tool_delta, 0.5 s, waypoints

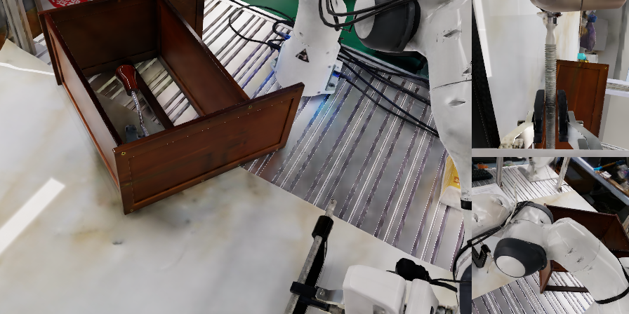R 173 650 243, -84 36 40, -33 -93 15, 12. Camera 776, 9 79 61, 99 -11 0

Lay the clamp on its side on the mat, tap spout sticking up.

R508493541552504499488
